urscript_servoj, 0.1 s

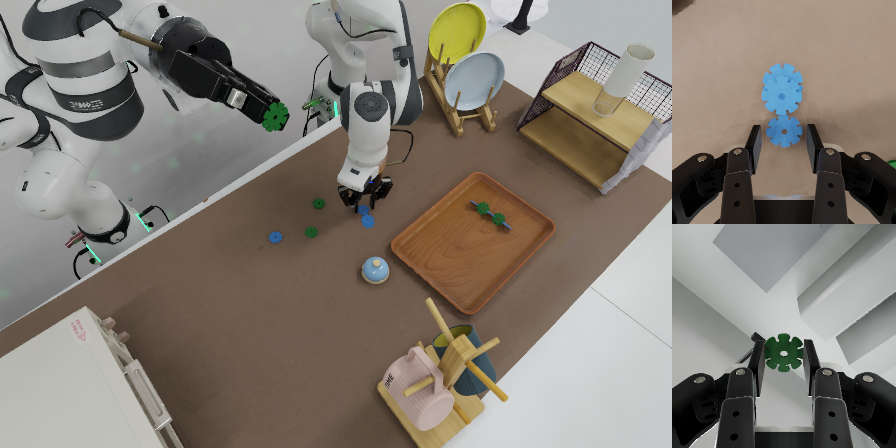R joints 44 -28 -16 -117 -105 153 -129, 560 -202 636, 100 6 6, 0 70 -71, 32. L joints -45 5 2 -136 0 142 -11, 404 119 18, 0 0 -100, -45 -89 0, 43. Camera 877 -376 957, -42 36 -83, 65 76 -1
servoj([0.7617, -0.4860, -0.2770, -2.0362, -1.8374, 2.6709, -2.2433]) # right
rq_move(162) # right
servoj([-0.7921, 0.0944, 0.0343, -2.3698, -0.0008, 2.4762, -0.1928]) # left
rq_move(131) # left

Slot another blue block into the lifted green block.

rq_move(255) # right
servoj([-0.7923, 0.1187, 0.0340, -2.3652, -0.0017, 2.4963, -0.1926]) # left
rq_move(133) # left
